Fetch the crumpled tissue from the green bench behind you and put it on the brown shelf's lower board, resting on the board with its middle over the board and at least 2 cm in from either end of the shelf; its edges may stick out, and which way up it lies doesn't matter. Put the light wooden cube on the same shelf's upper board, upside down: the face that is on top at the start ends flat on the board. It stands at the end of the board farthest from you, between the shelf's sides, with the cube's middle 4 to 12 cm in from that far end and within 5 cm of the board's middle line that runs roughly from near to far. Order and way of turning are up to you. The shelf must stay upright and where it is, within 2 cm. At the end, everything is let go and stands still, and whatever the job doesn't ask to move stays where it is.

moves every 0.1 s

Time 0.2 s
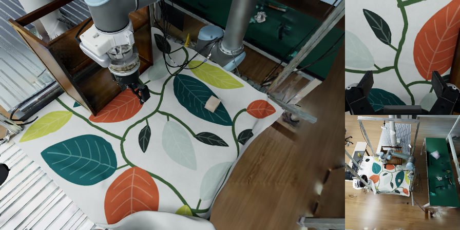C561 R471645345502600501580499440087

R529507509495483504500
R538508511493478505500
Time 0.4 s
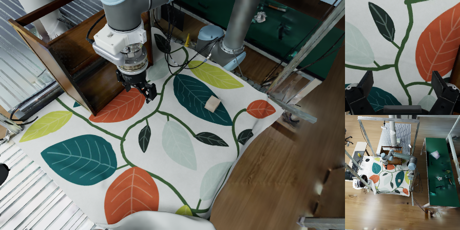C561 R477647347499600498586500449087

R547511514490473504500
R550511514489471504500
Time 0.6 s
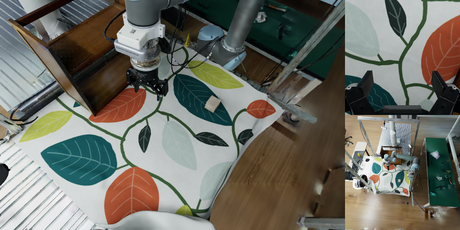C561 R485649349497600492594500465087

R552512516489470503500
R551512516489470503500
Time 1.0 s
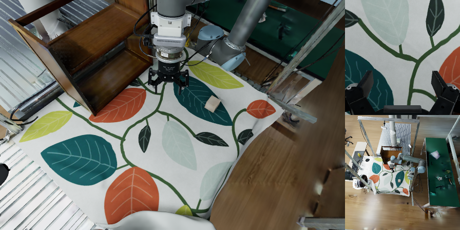C561 R504653355501597477600500502087

R551512515488471499500
R552513516489470498500
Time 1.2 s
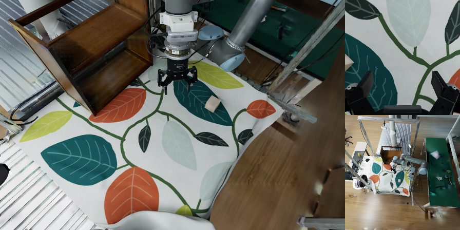C561 R514656358506595471598500520087

R552514517489471497500
R552514516489471496500
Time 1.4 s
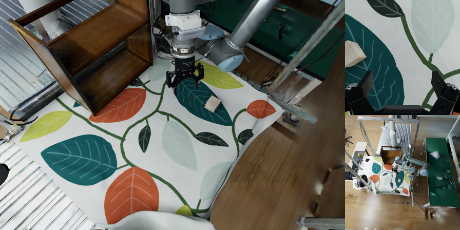C561 R523658361514593466592500538087

R552515516489471495500
R552516516490470494500
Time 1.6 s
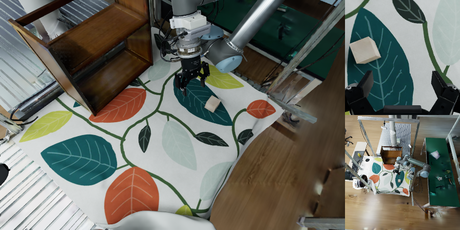C561 R533661363524590464584500555087

R551519516491472493500
R550520514492473493500
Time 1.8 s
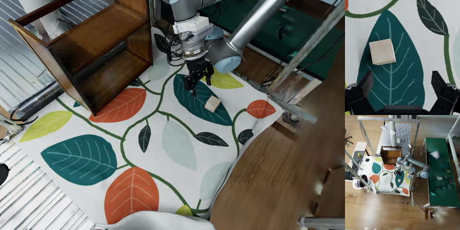C561 R542664366534587464573500569087

R539522509494480494500
R530521505496486496500
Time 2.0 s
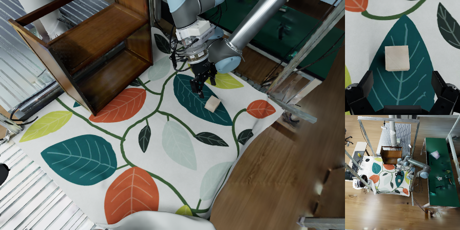C561 R549668368542584466563500577087

R515514502499494498500
R506506500
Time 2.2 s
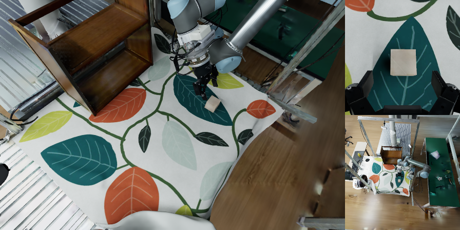C561 R552671368544583467561500580087

hold
hold
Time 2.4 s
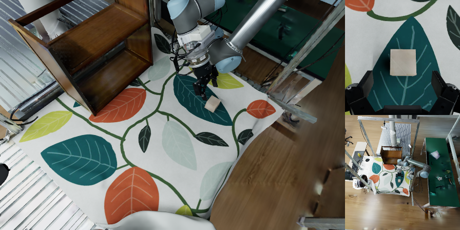C561 R552671368544583467561500580087

hold
hold
R504513497
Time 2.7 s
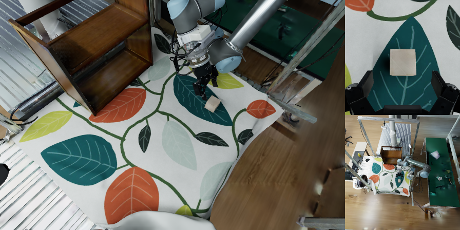C561 R551671368544584467561500580087

R508526495
R511533493
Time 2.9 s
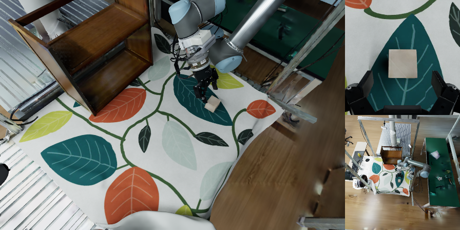C561 R553676367543584467560500580087

R510529493
R509523494500500499495
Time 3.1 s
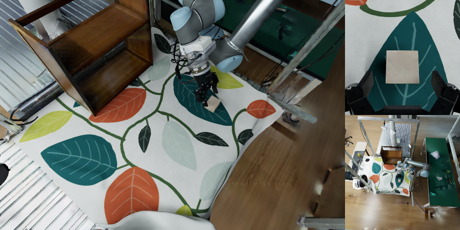C561 R554681366543584467560500580087

R508519495500500499495
R506513496500500499490
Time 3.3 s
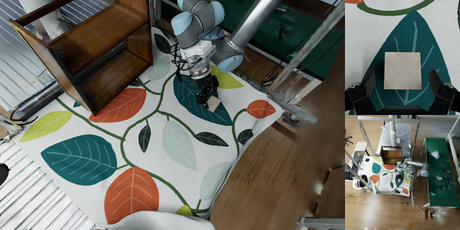C561 R556684365544583467560500580082

R505511497500500500495
R504506498500500500460
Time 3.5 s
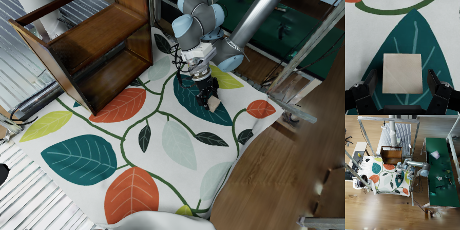C561 R556686364544584467560500580076

R502504499500500500460
R501501500500500500460
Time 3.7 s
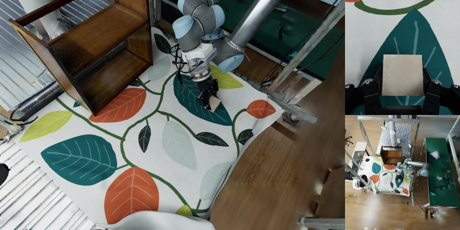C561 R556686364544584467560500580054

R501501500500500500468
R499493501502500502476
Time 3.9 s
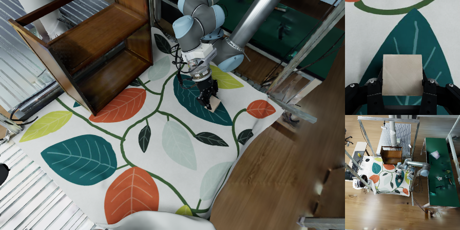C561 R557686364544584467560500580050

R497486501504500505476
R490482502509500513476
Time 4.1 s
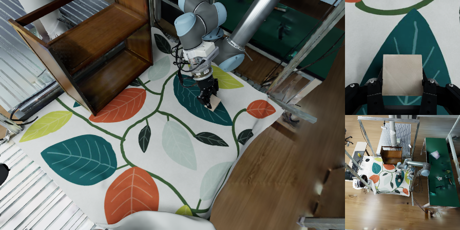C561 R556684364540586470560500580050

R487486503514500519490
R482491504518500524490
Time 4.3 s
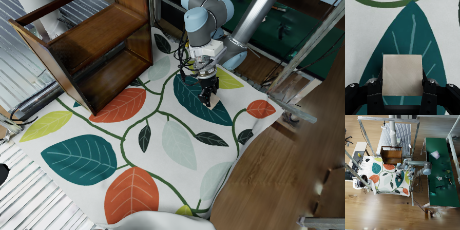C561 R553681365529593478560500580050

R481495505519500526490
R480497505520500527490
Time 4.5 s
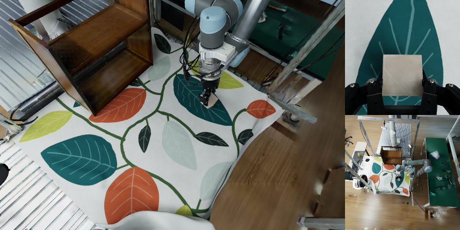C561 R550681366513599490560500580050

R480498504520501527490
R480499504520501526490
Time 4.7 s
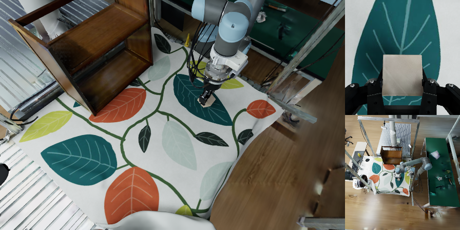C561 R546680367496600503561500579050

R480499505520501526490
R480499505520500526490
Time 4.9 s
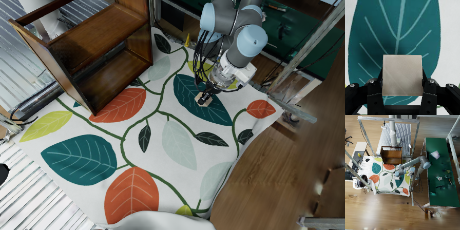C561 R542680368480597516561500579050

R480499504520500527490
R481500505520500527490
